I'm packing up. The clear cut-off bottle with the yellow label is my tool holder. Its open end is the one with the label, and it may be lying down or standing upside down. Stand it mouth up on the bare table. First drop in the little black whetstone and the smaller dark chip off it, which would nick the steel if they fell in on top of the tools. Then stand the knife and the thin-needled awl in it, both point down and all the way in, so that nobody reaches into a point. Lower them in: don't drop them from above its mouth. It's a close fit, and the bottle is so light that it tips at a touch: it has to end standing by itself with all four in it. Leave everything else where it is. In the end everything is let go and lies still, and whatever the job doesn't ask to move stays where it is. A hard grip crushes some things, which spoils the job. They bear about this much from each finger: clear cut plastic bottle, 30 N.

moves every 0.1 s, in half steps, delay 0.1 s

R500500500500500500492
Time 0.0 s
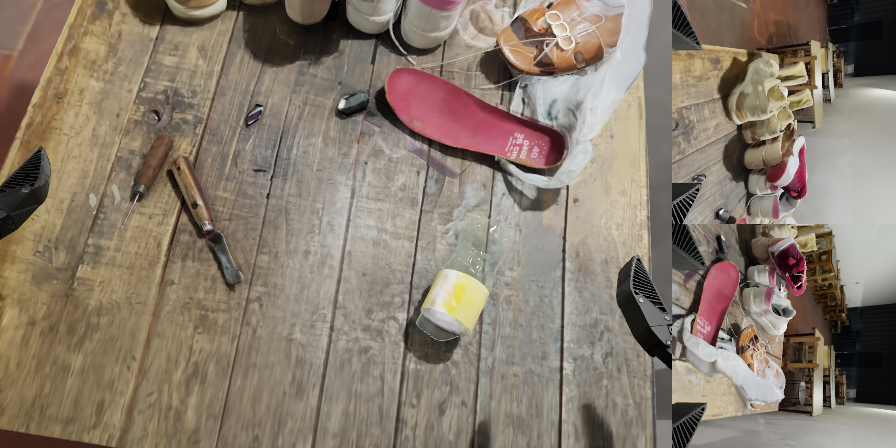C570 R597625295488528595599504512108e573640166 L437625320540528587591499459108e413637189

R500500500500500498492
R495504508496492482493e552468475
R485506517493486468500e588452472
R478518520486478459500
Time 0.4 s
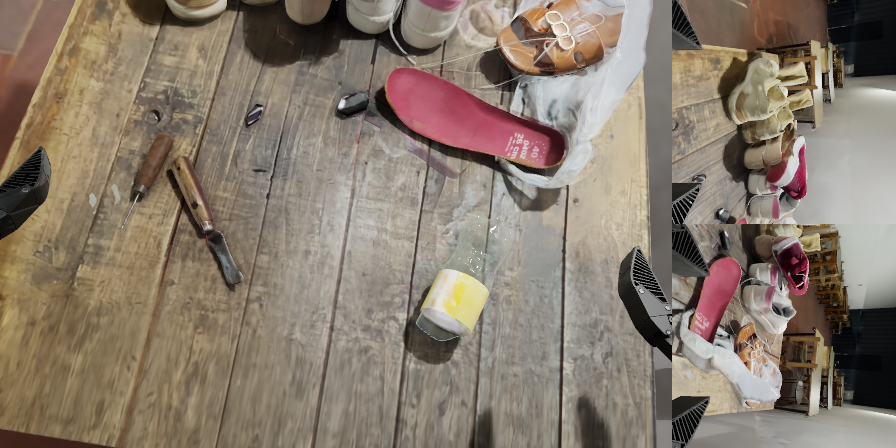C570 R596625297487531594598493516100e581635164 L437625320540528587591499459108e413637189

R474518520486474453500
R471518519488470451500
R469520517488468453500
R471524513488468453500
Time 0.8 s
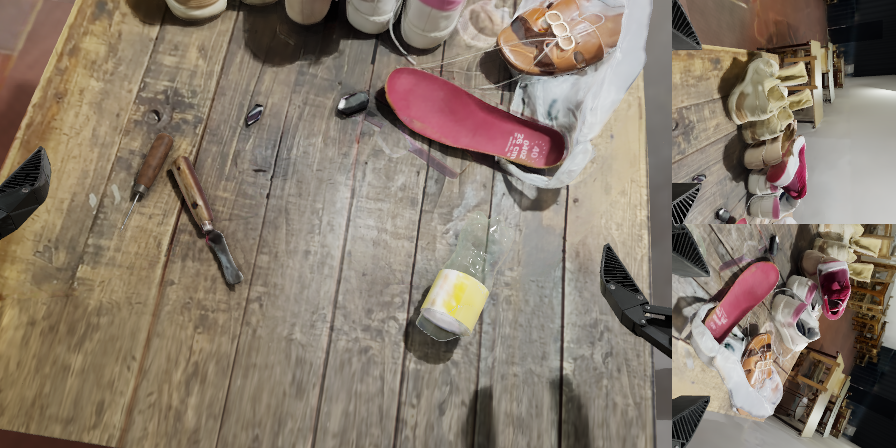C570 R591628301483544588586463536100e600623164 L437625320540528587591499459108e413637189

R471522509490466453500
R470526503490464455500
R472528500490464457500
R472530496490464459500
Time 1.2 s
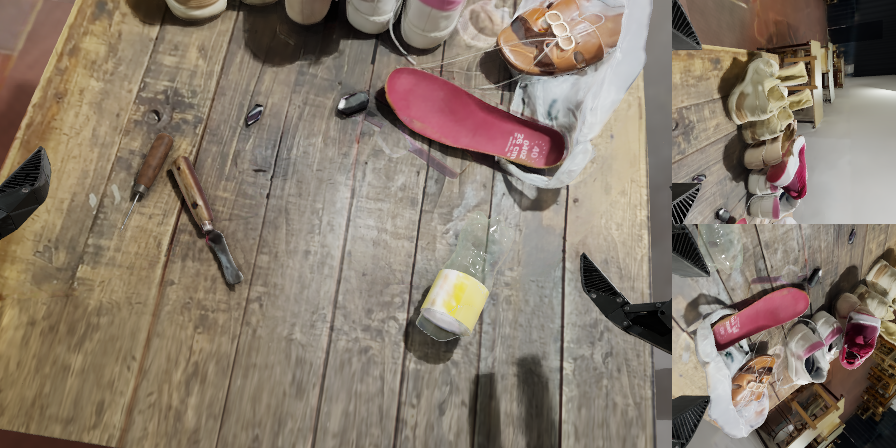C570 R586631303479554582561443554100e614610167 L437625320540528587591499459108e413637189

R471530494490462459500
R471530490490460459500e540436527
R471530488493458460500
R471532484493458462500
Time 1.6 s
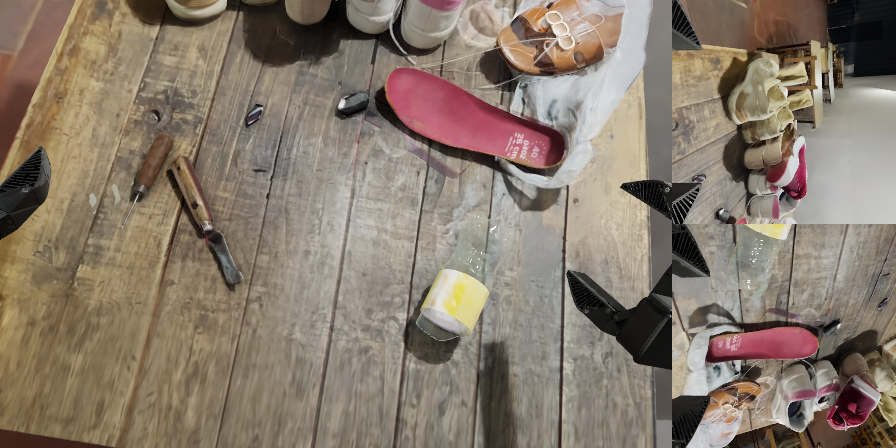C570 R580636302475565572524432570100e622598172 L437625320540528587591499459108e413637189

R472534480493458464500
R470534478495456466500
R470536476495454466500
R467536471495452468500
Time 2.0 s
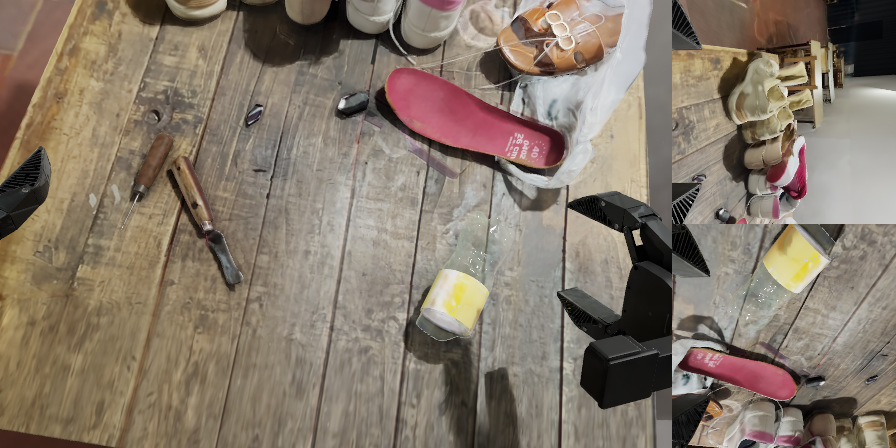C570 R574642298472574561483434573100e627591178 L437625320540528587591499459108e413637189

R467534469495452470500
R469536467496454472500
R467538465496452474500
R469538467496454478500
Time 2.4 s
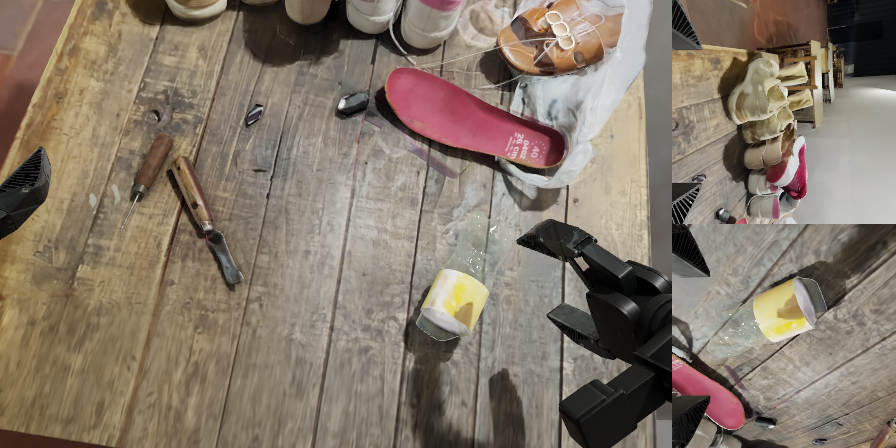C570 R567649291469582548446443562100e630587185 L437625320540528587591499459108e413637189

R471538468498460480500
R472540478499470486500
R468544483497476492500
R479536492498488496500
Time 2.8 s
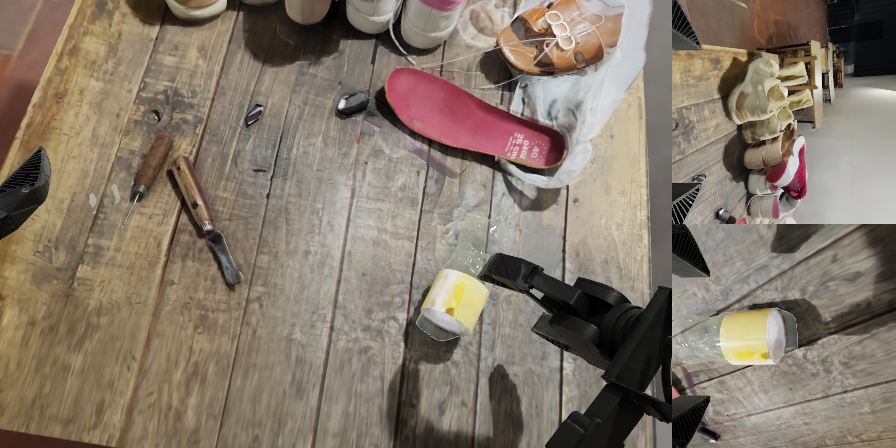C570 R561657286468586540425452545100e632583192 L437625320540528587591499459108e413637189

R486528497
R494516501
R498508496
hold
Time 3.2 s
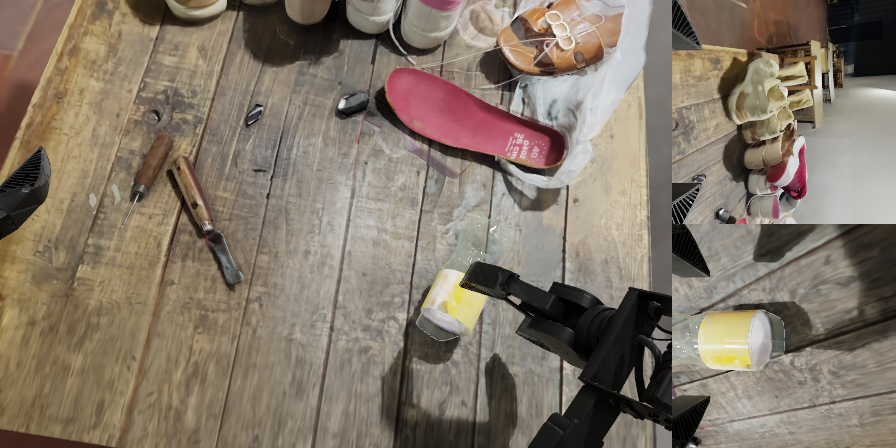C570 R558661285468587538423453543100e632582198 L437625320540528587591499459108e413637189

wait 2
R490520505
R481534510
R482534506
R486528501
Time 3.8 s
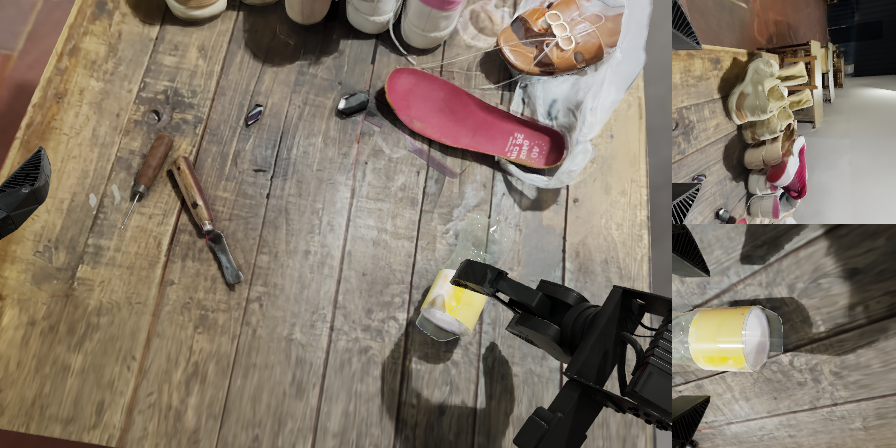C570 R556665287468587538423452543100e633581202 L437625320540528587591499459108e413637189

R490524503
R490522503
R492518503
R494516503
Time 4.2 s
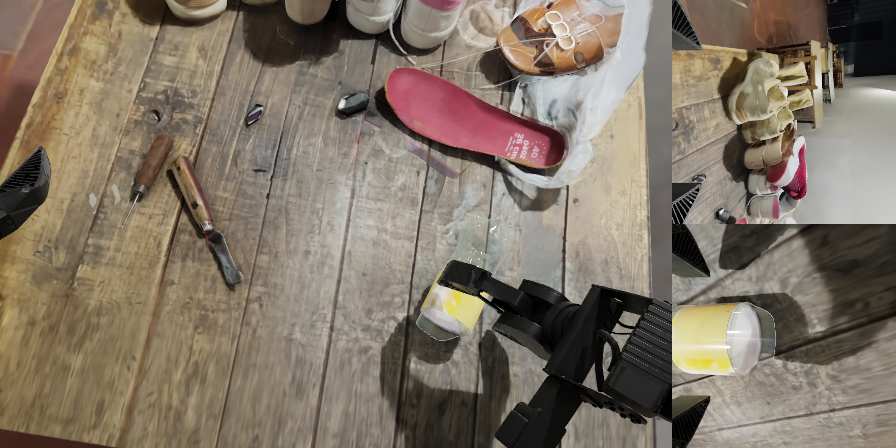C570 R554669288468587538423453543100e633580207 L437625320540528587591499459108e413637189

R494514503
R494514503
R494514501
R496510500
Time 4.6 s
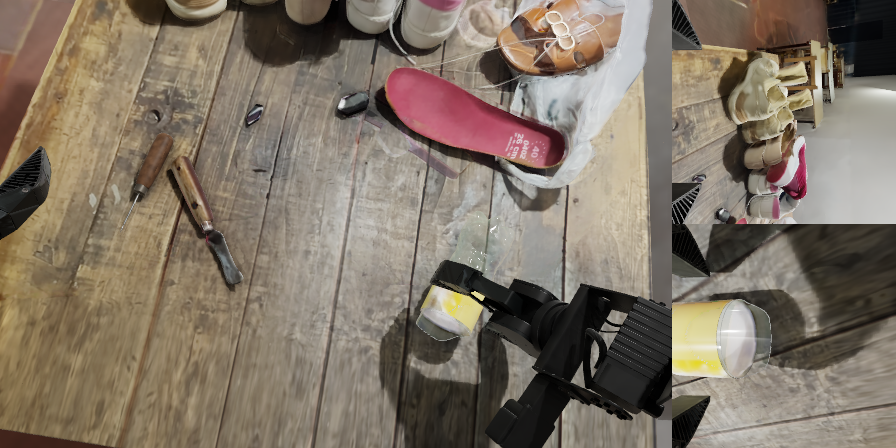C570 R553672289468587538423453543100e633580211 L437625320540528587591499459108e413637189

R498506500
hold
hold
hold
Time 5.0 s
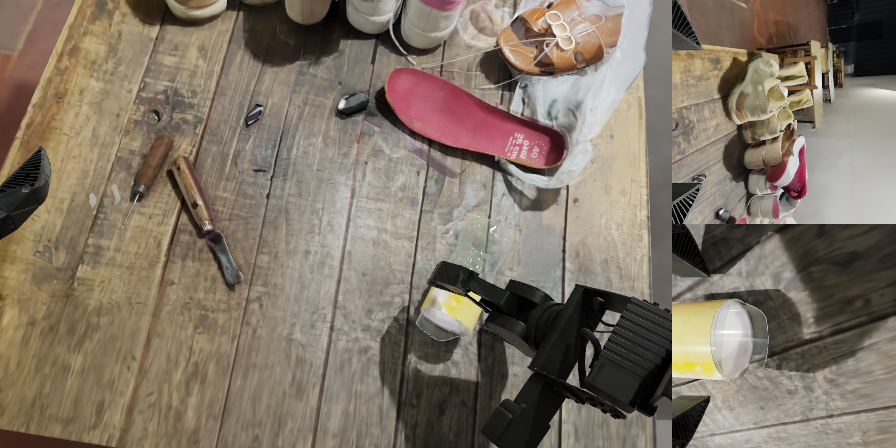C570 R553673289468587538423453543100e633580212 L437625320540528587591499459108e413637189

hold
R500500500500500500460 L500500500500500500460
R500498500500500500460 L500500500500500500460
R500498500500500500466 L500500500500500500460
R500498500500500500483 L500500500500500500461e479480488
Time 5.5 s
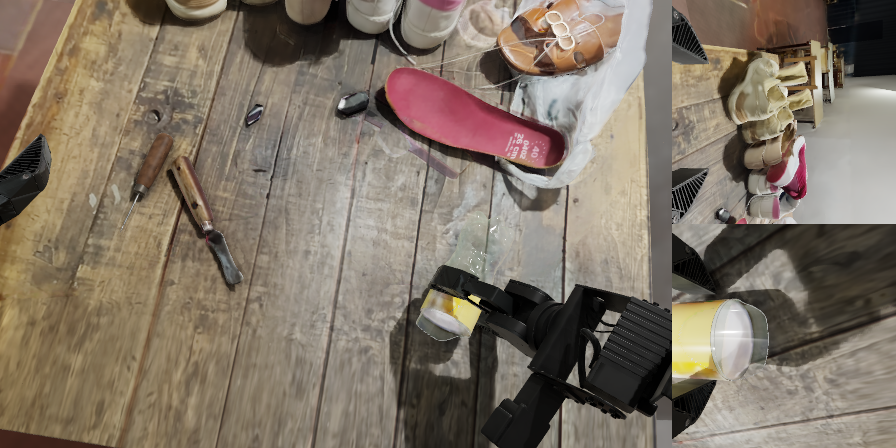C570 R552673289468587538423453543071e633580212 L437625320540528587591499459082e413637189

R502500500500500500495 L500500500500500500478e473476486
R502498500500500500495 L496506498498500502488
R500482500500500498495 L500502502
R500466500500500498505 L504500504
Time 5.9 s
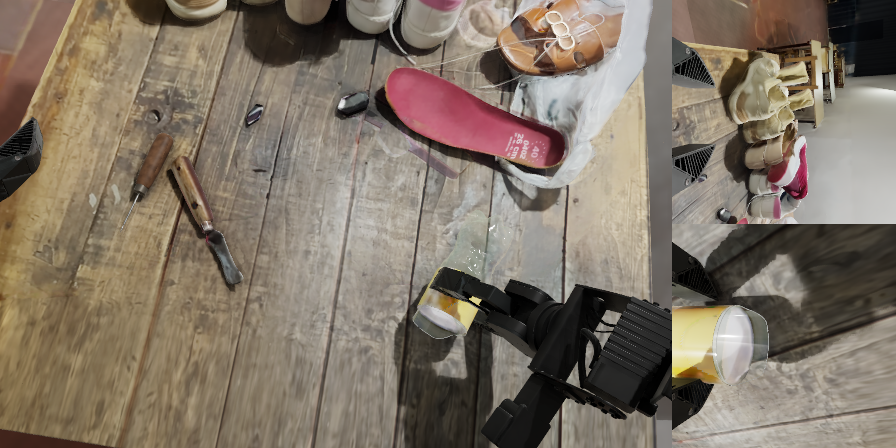C570 R553672288468587537423453543065e633580211 L437625320540528587591499459053e410634188

R487442515501512514500 L540514517493506507500e451486534
R480428530500526528500 L571528528487512513500e428488578
R475440540499536536500 L595536536484518519500
R470458543500538542500 L604538541482520520500
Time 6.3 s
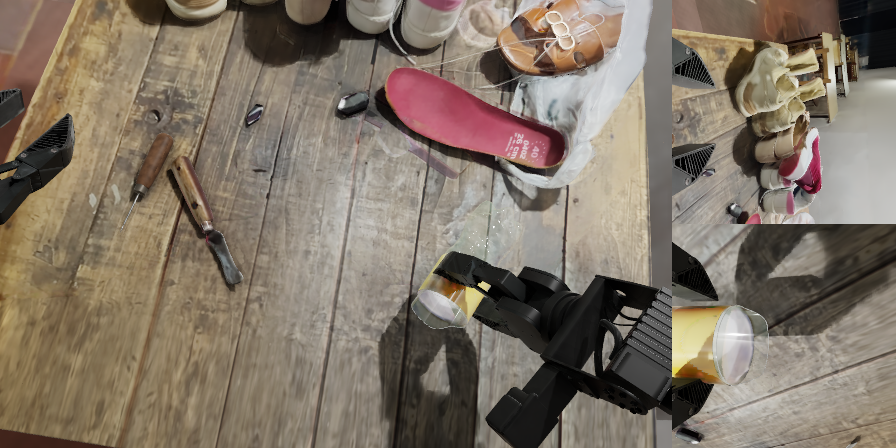C570 R549661293460582542440443556065e633580208 L448631325542540582589503454052e402634203

R469472539496536545500 L602530541485520517500
R469476535490536545500 L594528540487518515500
R471478537488534545500 L585528535487516515500e487476634
R469476539488532547500 L579524533487516513500e491464623
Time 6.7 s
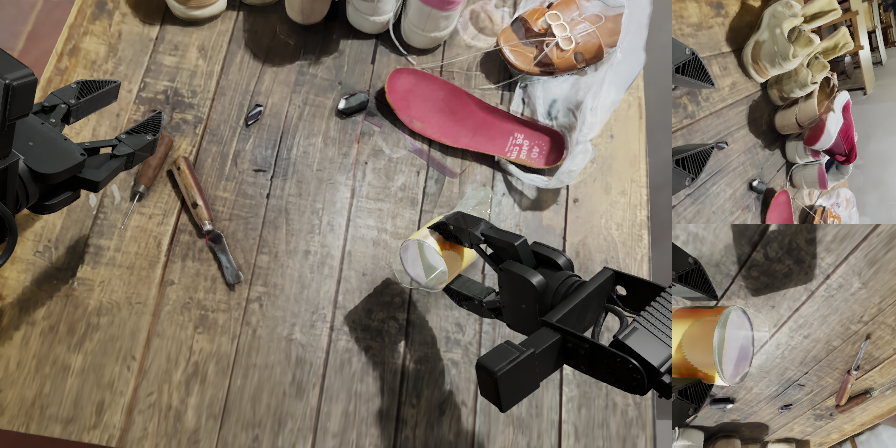C570 R543655300448570549475433569065e633580209 L465637332545552572582507444052e399636229

R471478539486530547500 L569528530487514513500
R471478539486528547500 L567528530489514513500
R469476537484524548500 L571526530489514511500e524470592
R469476537482522550500 L569530530487514511500e526462592
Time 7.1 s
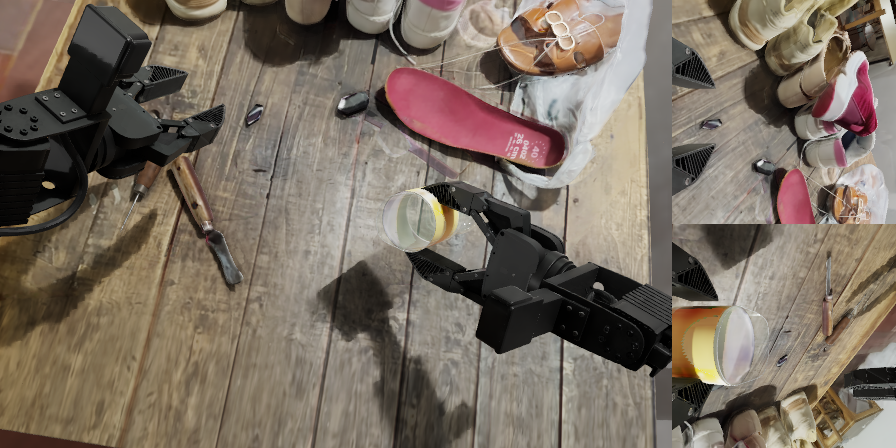C570 R537650308437555556515439578065e632579215 L480643338547562563575509434052e403631252

R469476539480522550500 L573536532485516513500
R469480539478520552500 L579538535483518513500
R467478537480516552500 L592540538483520513500
R471482537478514550500 L592542542483520515500e560430595
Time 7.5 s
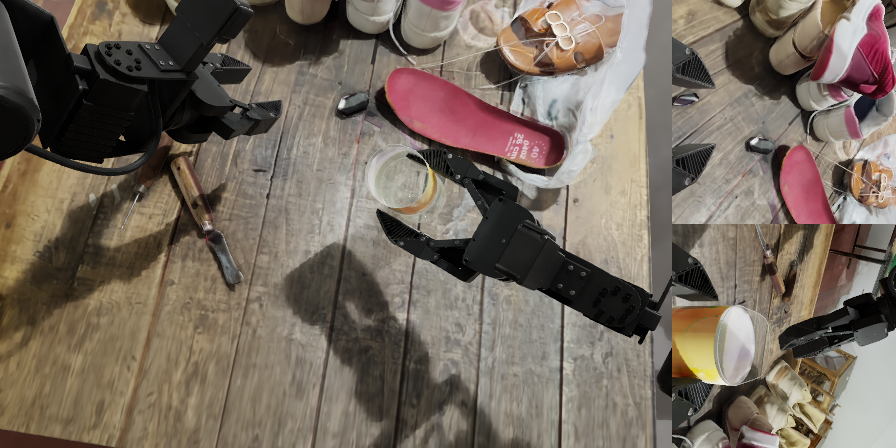C570 R530643316428537559547463580065e630581224 L496650345548572549565508425052e413624271

R473486532478510548500 L596544540481520516500e564416591
R473492530480508544500 L590544546481520518500
R480518520485504531500 L580542543485518513500
R483538512490502521500 L568542538489516511500
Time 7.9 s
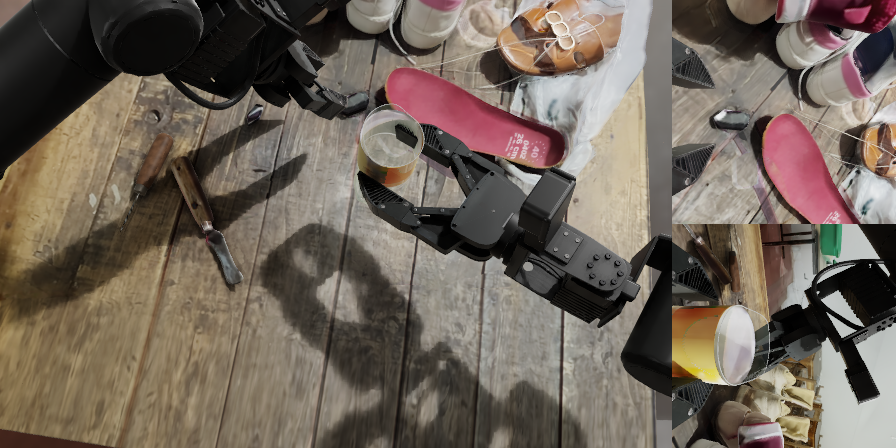C570 R525640323423521561561493579065e627585232 L517658352547582531551503414052e428610288

R492544505495502510500 L540550527491510509500
R496534500 L526550518495504506500
R500516500 L505546512
R498504500 L498536504e500498500
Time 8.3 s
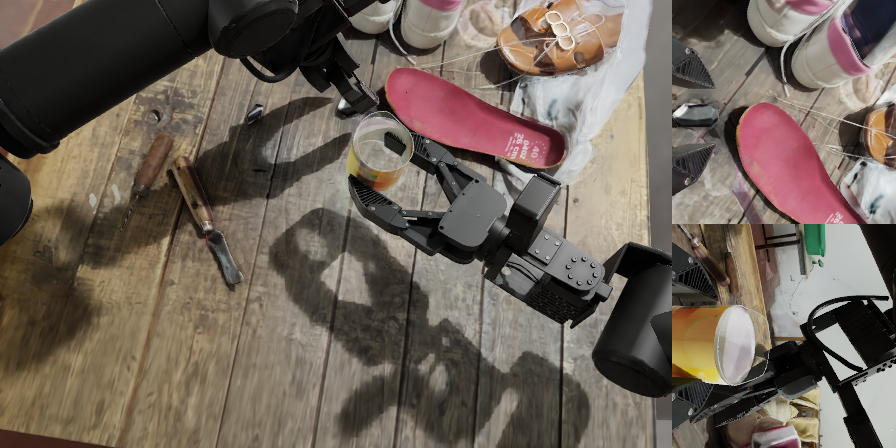C570 R524647324423517561562500579065e624591237 L526665357545586523544501410052e440602293

L494524501e492496501
L488514505
L490510505
L492510503
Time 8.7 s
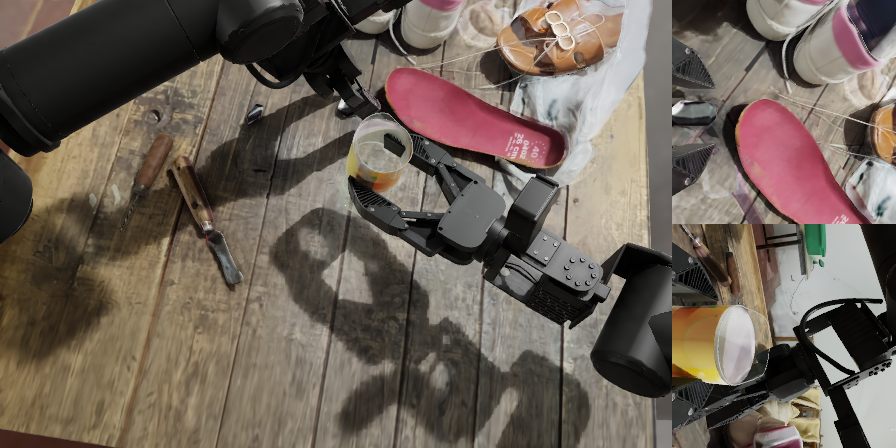C570 R524648324423517561562500579065e624591237 L527668357545587523544501410052e440601294

L492510503
L492510503
L494508501
L496506500
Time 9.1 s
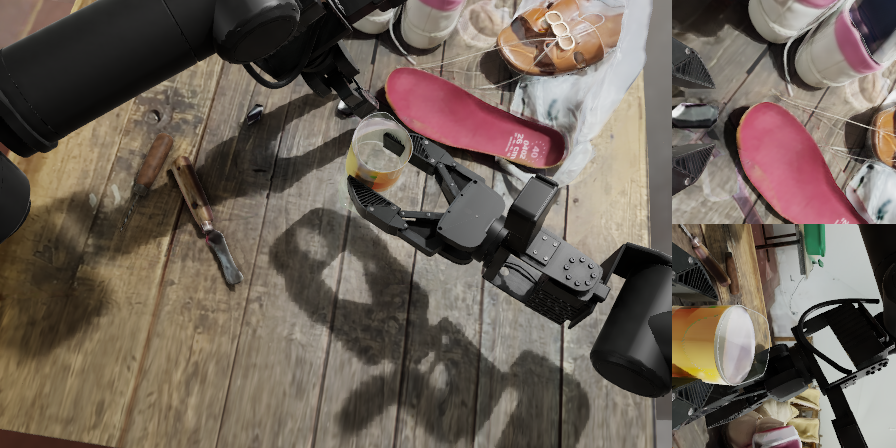C570 R523647324423517561562500579065e624591237 L526668357545587523545501411052e440601294

hold
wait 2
R500504500
R500508500
R500508500
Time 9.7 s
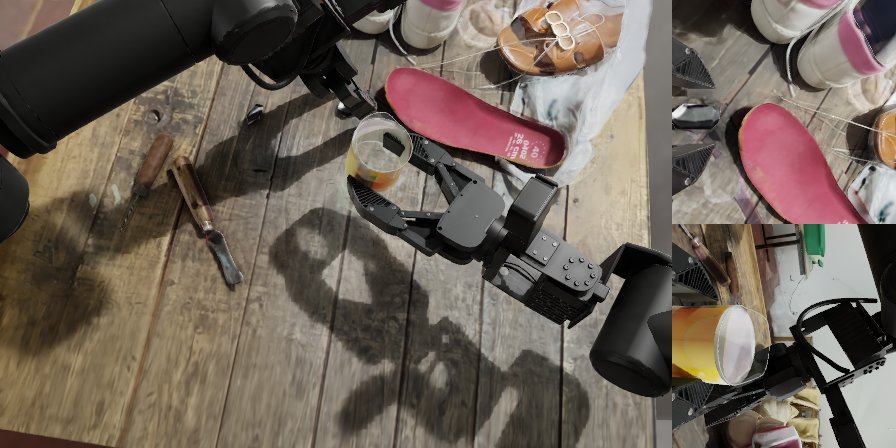C570 R523648324423517561562500579065e624591237 L526669357545586523545500411052e439602293

R500506500
R500506500
R500506498
R500506498
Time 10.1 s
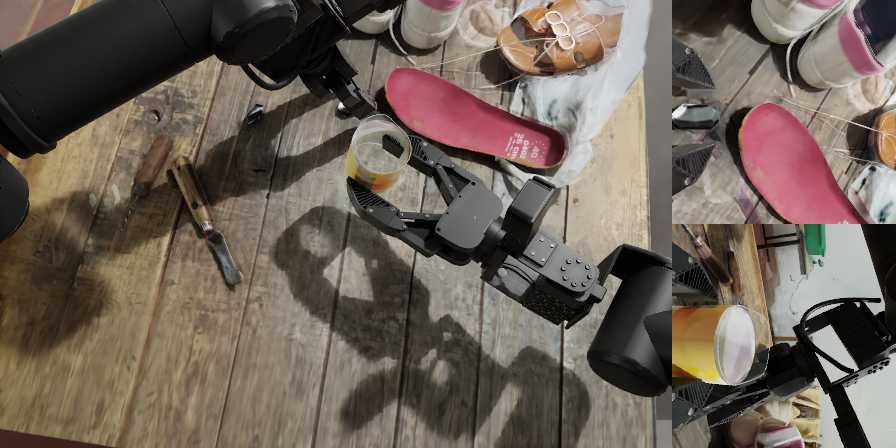C570 R523649324423517561562500579065e624592238 L526669357545586523545500411052e439602293

R500508500
R500510500
R500510498
R500500500
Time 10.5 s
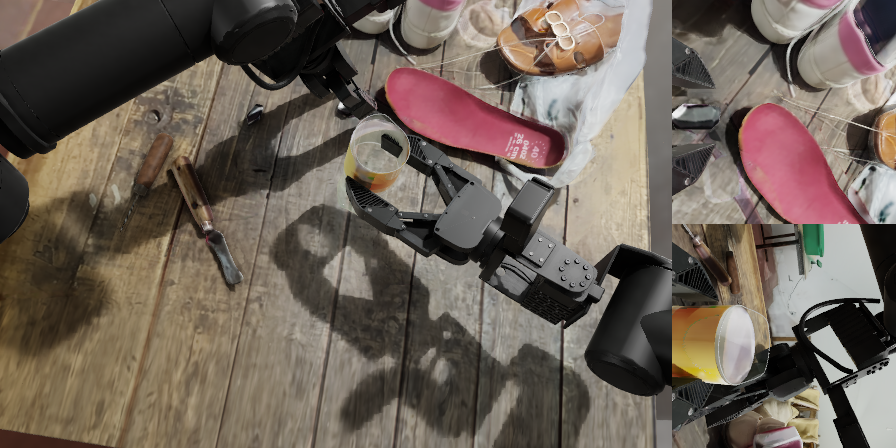C570 R523649324422516561562499579065e623592238 L526669357545586523545500411052e439602293

R500500500500500500500
hold
hold
hold
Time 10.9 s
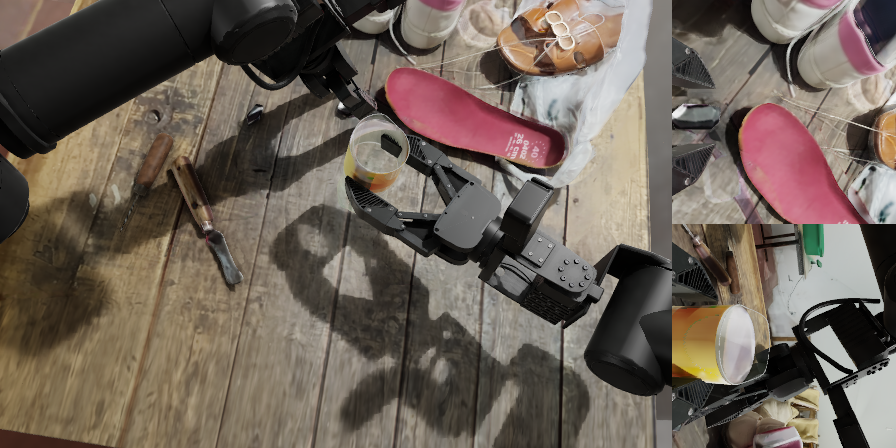C570 R523649324422516561562499579065e623592238 L526669357545586523545500411052e439602293

hold
L500506500
L498510498
L498514498
L498514500
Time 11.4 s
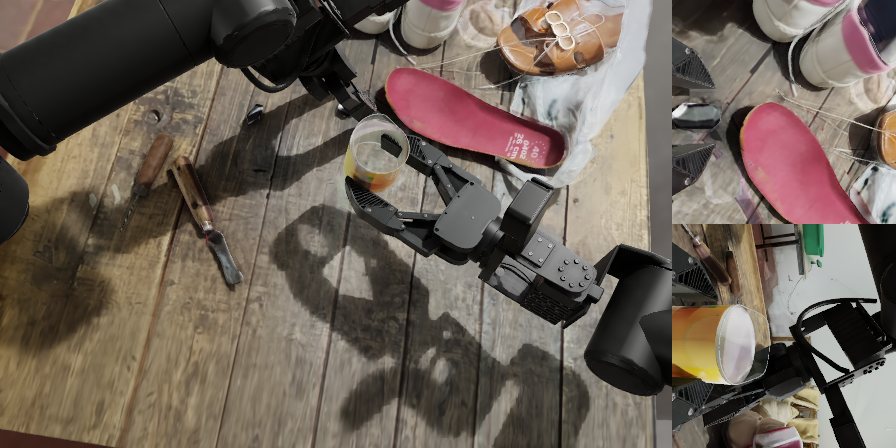C570 R523649324422516561562499579065e623592238 L526670357545586523545500411052e439602293

L500510500
L500510500
L500512500
L500516498
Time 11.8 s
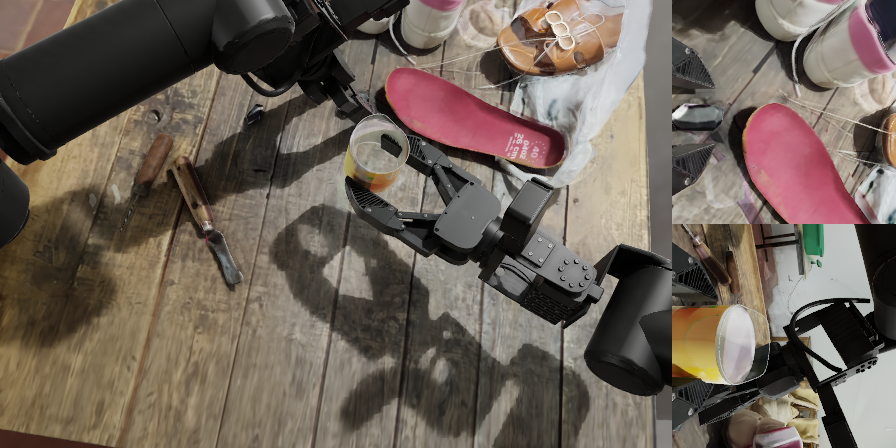C570 R523649324422516561562499579065e623592238 L525672357545586523545500411052e439603293

L500516498
L500514500
L500508500
hold
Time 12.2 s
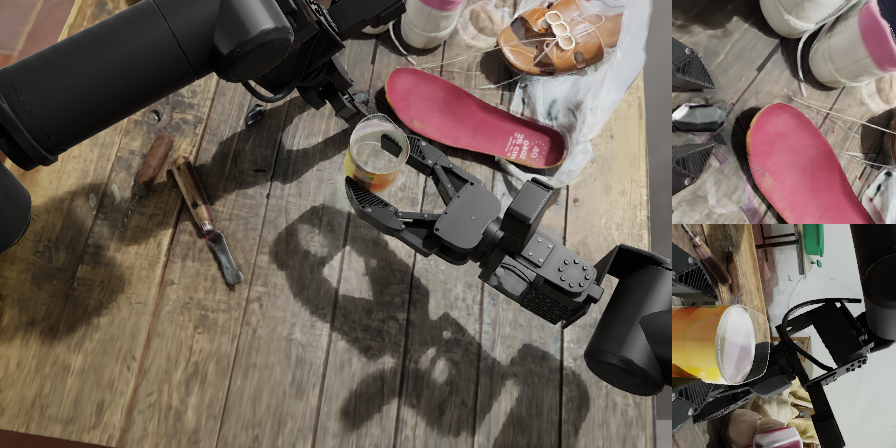C570 R523649324422516561562499579065e623592238 L525675357545586523545500411052e439604292

hold
hold
hold
L502500500500502500463
L502498500500502500463
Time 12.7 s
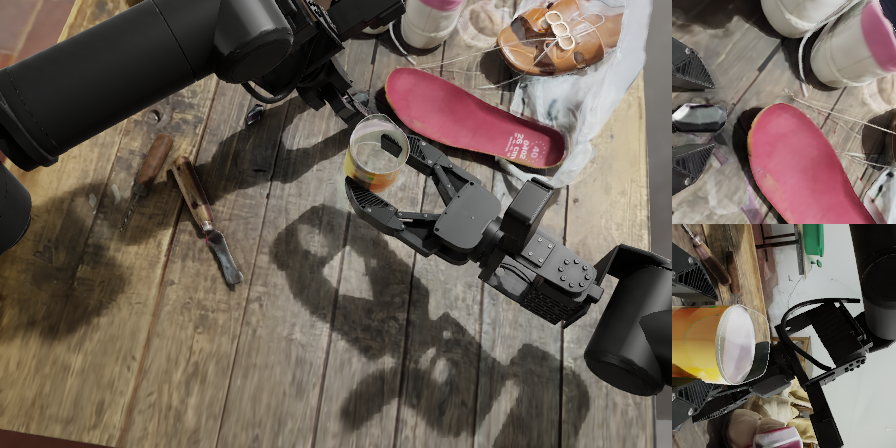C570 R523649324422516561562499579065e623592238 L525676357545587522545500410044e439604292

L500498502500500500471
L498500500500500500488
L500500500500500500490
L500498500500500500490
L500484500500500500490
L500470500
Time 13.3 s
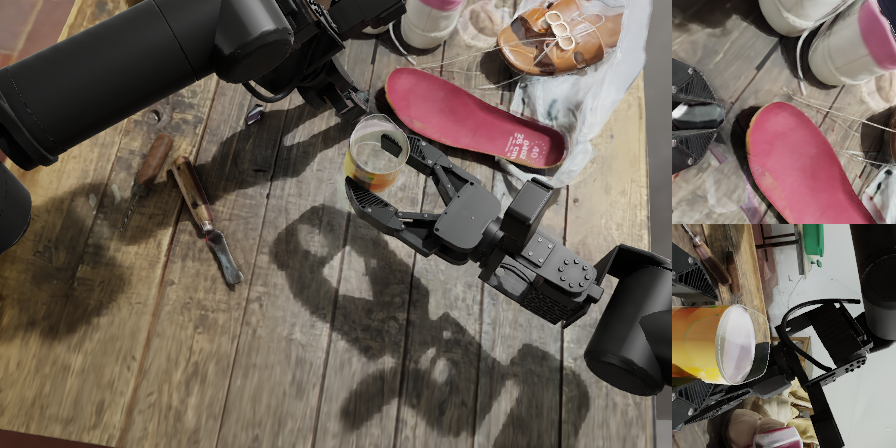C570 R523649324422516561562499579065e623592238 L525675357545587522545500410026e439604293

L503428492501502492490
L505398486503506486490
L504380474508510471490
L506378455511514461490
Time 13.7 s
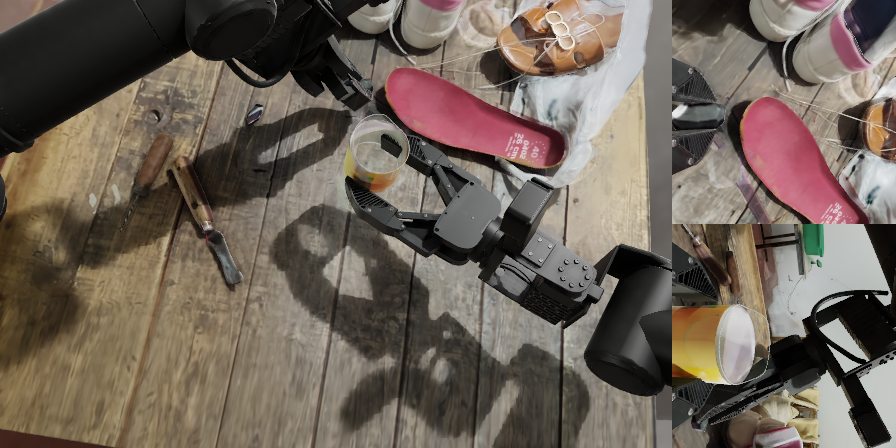C570 R523649324422516561562499579065e623592238 L526661354552583522542498409026e432601292

L499386444514516455490
L504390433514518449490
L502406428513518447490
L500422426515518446490
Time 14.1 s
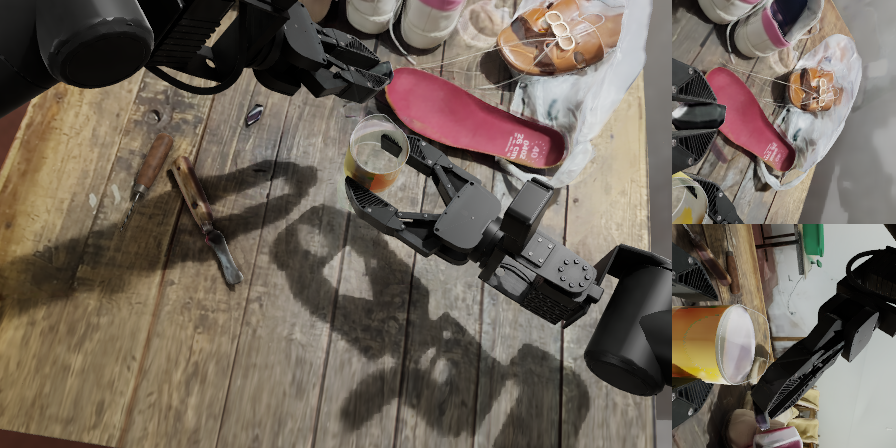C570 R523649324422516561562499579065e623592238 L527637343579558521530494405026e412605283

L499448424515516446490e428556410
L497468424515514446490e448564408
L498496430512512453490
L497514438511510459490
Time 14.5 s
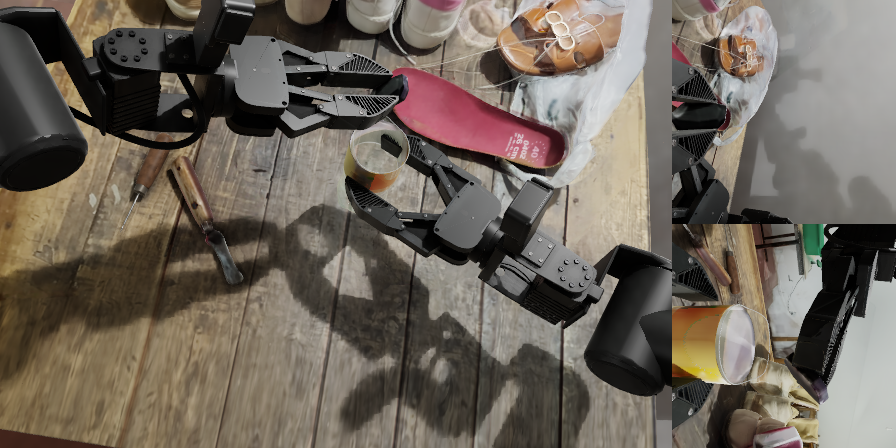C570 R523649324422516561562499579065e623592238 L527625329596521516517498401026e399615267

L499538460506508473490
L498560478501504486490
L499548490
L500534496
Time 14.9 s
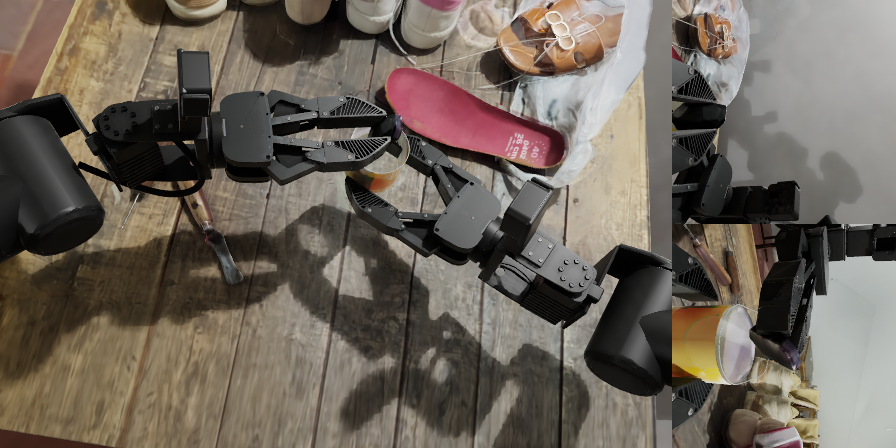C570 R523649324422516561562499579065e623592238 L527632322599504512512501401026e398623258

L500512500
hold
L502498498
L502498498
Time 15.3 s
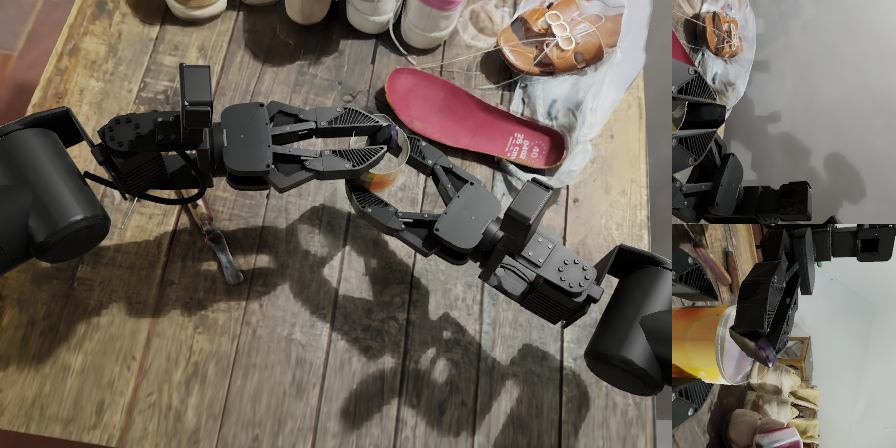C570 R523649324422516561562499579065e623592238 L527635322599503512512500401026e399625257

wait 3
L500498500500500500515
L500498500500500500515
L500498500500500500512
L500498500500500502505
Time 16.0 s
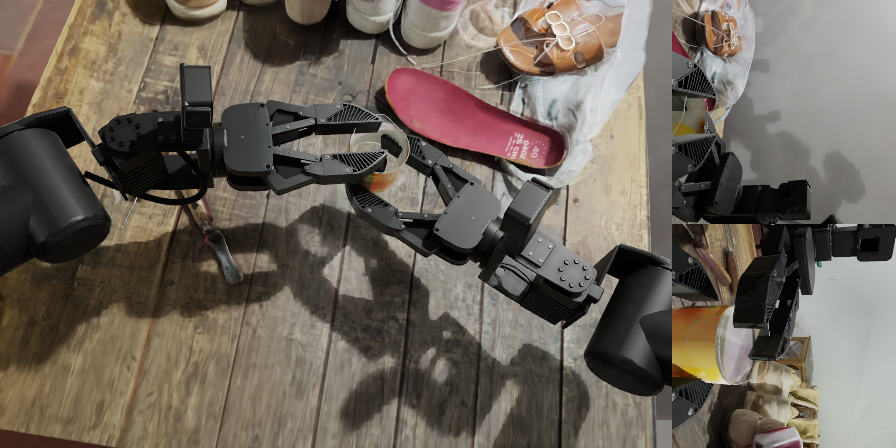C570 R523649324422516561562499579065e623592238 L527635322599503512512500401036e399625257

L490486499
L478472498
L457488518489490515500
L443506533481482532500
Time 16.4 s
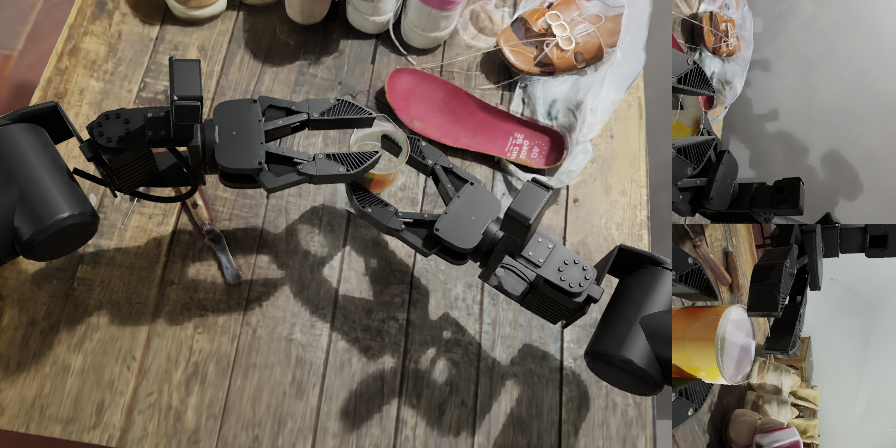C570 R523649324422516561562499579065e623592238 L524633322599506513513498401039e396622257

L441524543480478542500
L450536548478474544500
L452544550476472542500
L450542552478470542500
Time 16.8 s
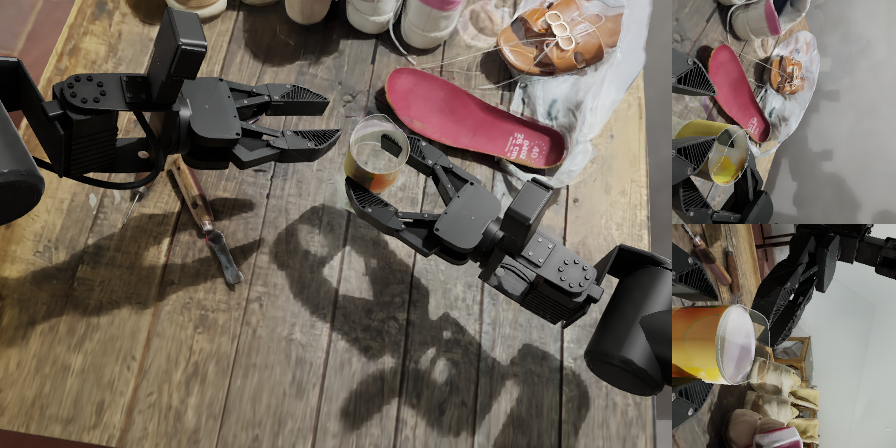C570 R523649324422516561562499579065e623592238 L512641331589538526533487407039e391612260

L452540554480468542500
L453540556480466542500e555510556
L453540556481464540500e567518556
L457540556483462538500
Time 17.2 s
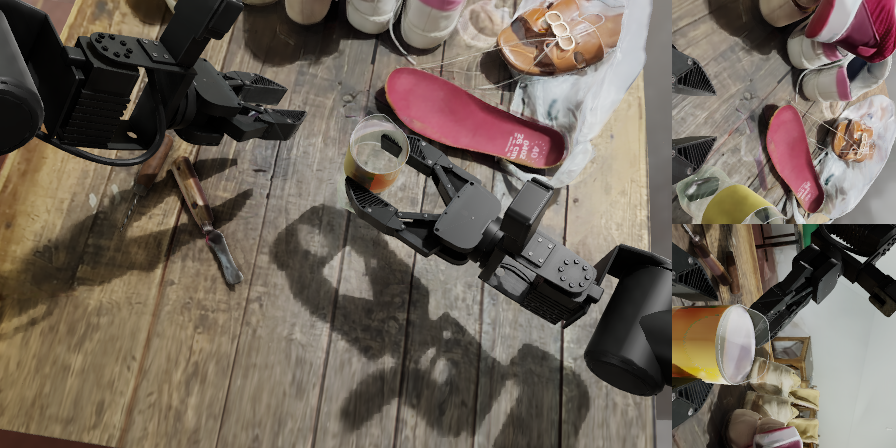C570 R523649324422516561562499579065e623592238 L501653341564568537560487421039e399611270

L458540550485464535500
L464538543487468531500
L473546532490476523500
L480550522493484517500e521494516
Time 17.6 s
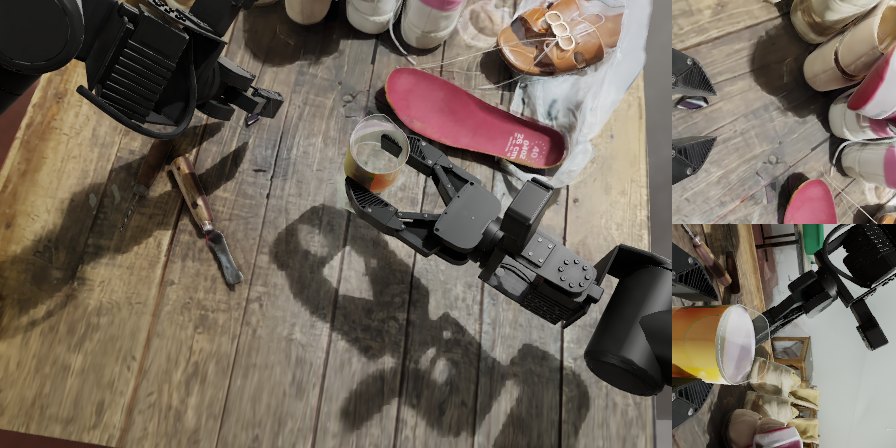C570 R523649324422516561562499579065e623592238 L492662352533585542581498441039e412613279

L489542509497492508500e504494506
L496528502
L496514500
L498508498
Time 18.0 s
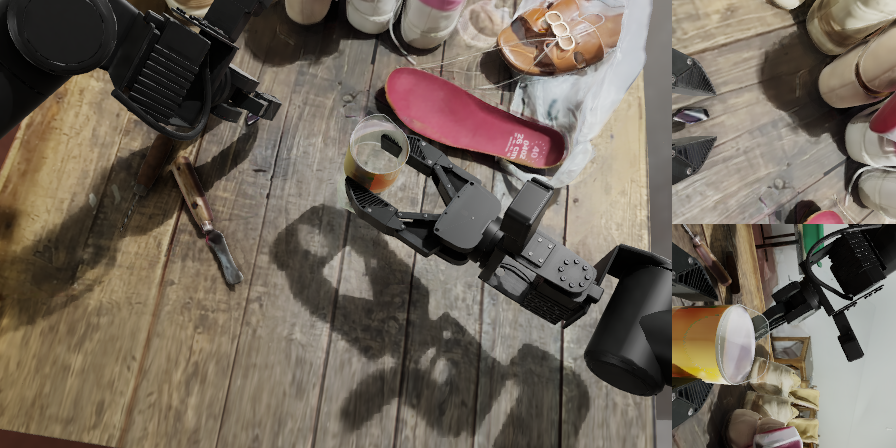C570 R523649324422516561562499579065e623592238 L491668353529586541583500444039e414612281

hold
hold
hold
L498506498
L498512498
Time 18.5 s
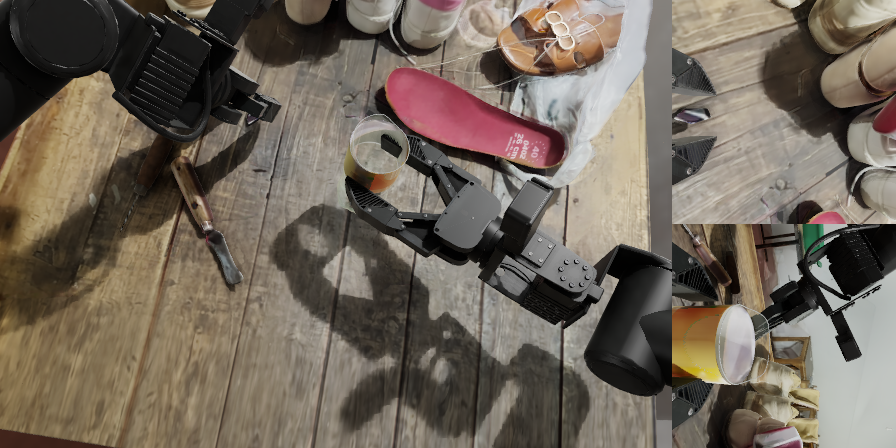C570 R523649324422516561562499579065e623592238 L491669353528586541583500444039e414613281

L498516498
L500514498
L500510498
L500510498
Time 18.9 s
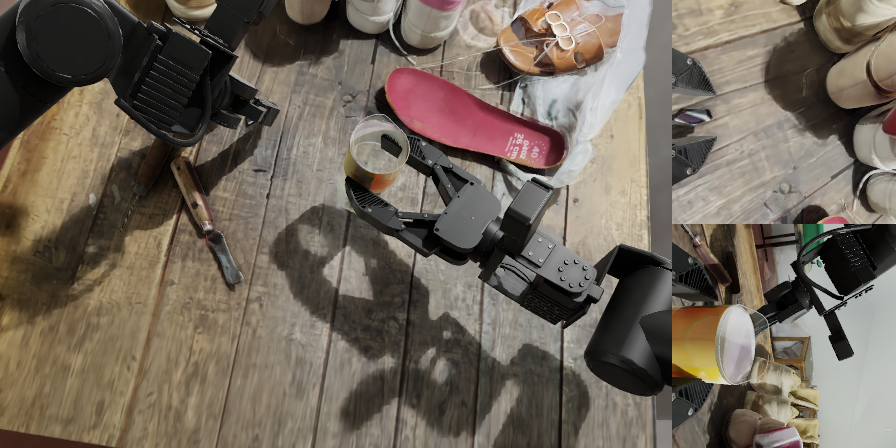C570 R523649324422516561562499579065e623592238 L491672353528587541583500444039e414614280

L500512498
L500514498
L500514498
L500514498
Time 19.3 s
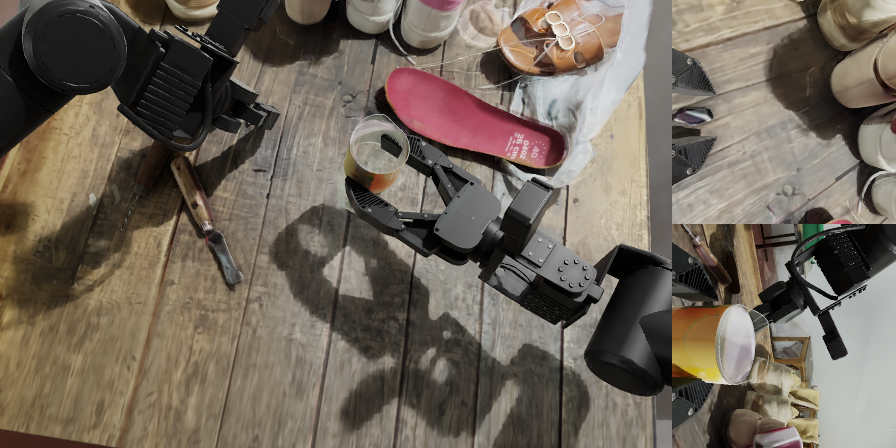C570 R523649324422516561562499579065e623592238 L491674353528586541583500444039e414614279

L500510498
L500504500
hold
hold
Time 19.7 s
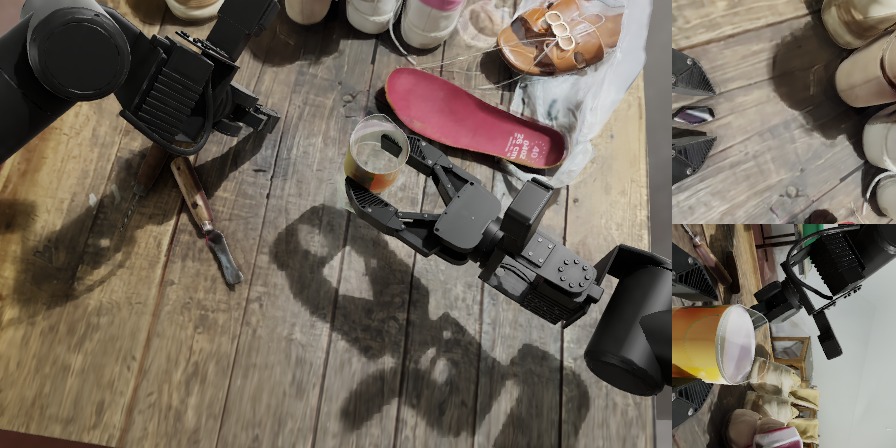C570 R523649324422516561562499579065e623592238 L491676352528587541583500444039e414615279

hold
L500500500500500500469
L500500500500500500469
L500498500500500500476
L498500500500500502492
